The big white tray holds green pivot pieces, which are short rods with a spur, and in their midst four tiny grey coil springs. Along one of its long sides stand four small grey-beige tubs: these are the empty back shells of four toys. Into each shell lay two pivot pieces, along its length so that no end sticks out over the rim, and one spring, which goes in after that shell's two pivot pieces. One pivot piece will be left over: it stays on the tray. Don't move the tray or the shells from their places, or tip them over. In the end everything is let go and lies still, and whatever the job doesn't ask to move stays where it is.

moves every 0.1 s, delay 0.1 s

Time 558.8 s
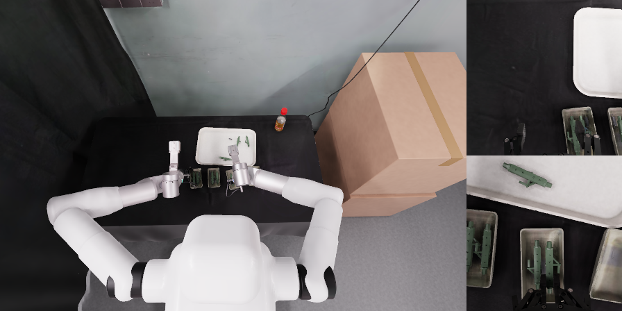C564 R508793356496597525598500518009e582711307 L443777365496581559600500506070e378691294

R500499500500499500506
hold
hold
hold
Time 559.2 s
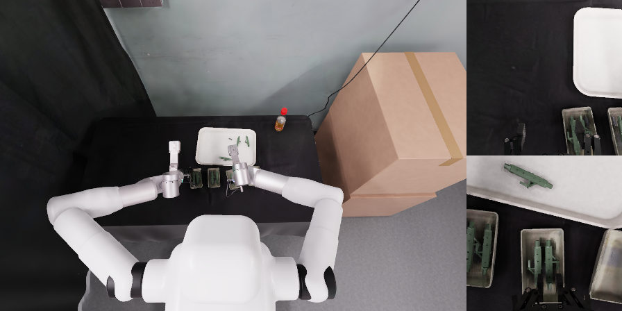C564 R508793356495597525598500519016e582710308 L443777365496581559600500506070e378691294

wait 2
R499490503
R499480506
R496482521503499501506
R494490533504498502506
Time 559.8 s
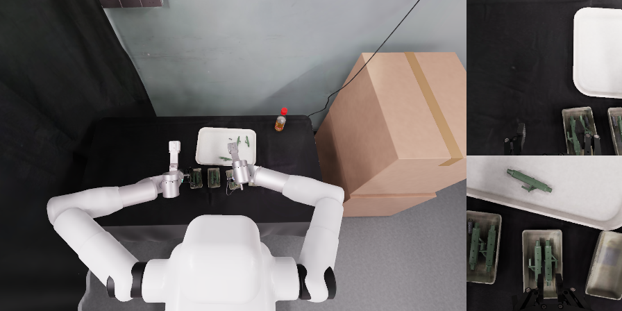C564 R507788359495596526598500520017e581709309 L443777365496581559600500506070e378691294

R495495535503499501500
R495496536504499501500
R494498537504498501500
R494499537503498501500
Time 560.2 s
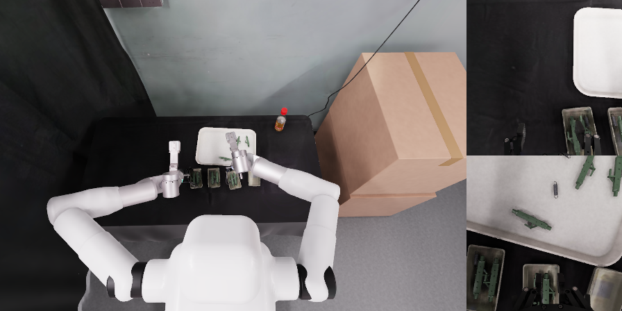C564 R505787374492595531597500524021e576707311 L443777365496581559600500506070e378691294

R496499526
R497499526503500501500
R495500532504498501500
R495500536503498500500
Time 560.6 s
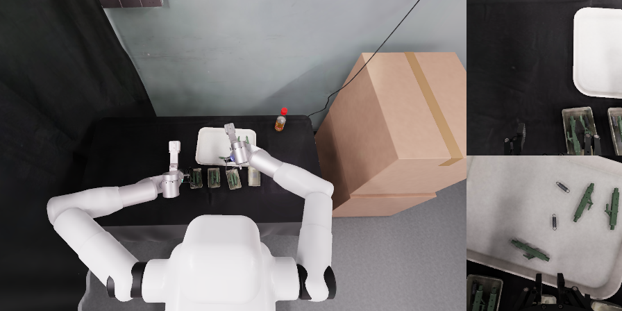C564 R504787386490593535596501526021e570706313 L443777365496581559600500506070e378691294

R496500525
R497501521502500500500e484503502
R497503521503499501500e485504501
R496504518
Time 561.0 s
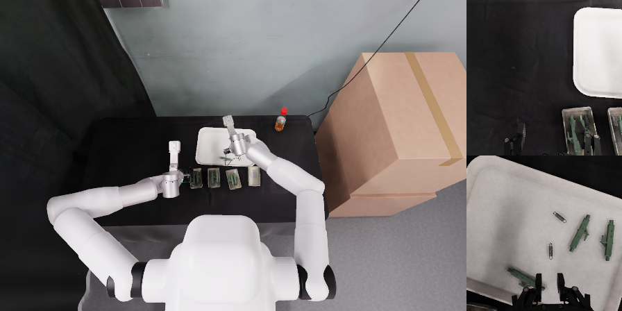C564 R502787396489592538596500528021e563706315 L443777365496581559600500506070e378691294

R498504515501499500500
R499501510
R500503507
R498505507
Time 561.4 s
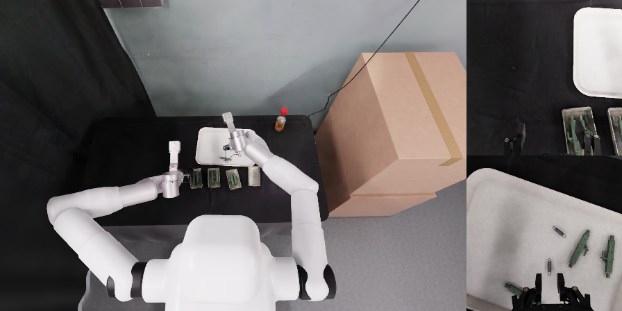C564 R502788401488591539596500529021e558706316 L443777365496581559600500506070e378691294

R498505506501500501500
R499505505
R501505503
R500506502
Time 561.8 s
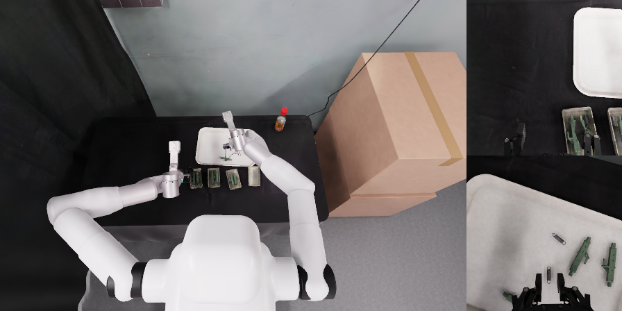C564 R502790403487591540596500529021e555706316 L443777365496581559600500506070e378691294

R499508501500499500500
R499507500
R500504499
R499502500
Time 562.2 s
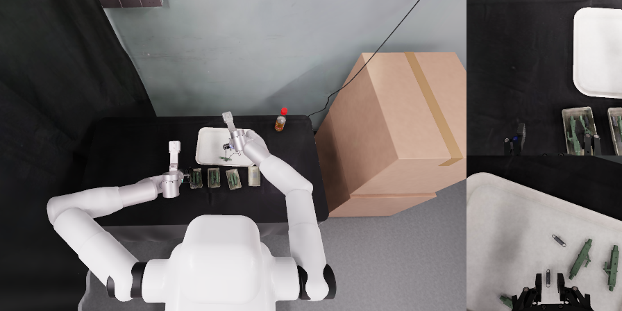C564 R502791404487591540595500530021e554706316 L443777365496581559600500506070e378691294

R499502499
R499502499
R499502499
hold
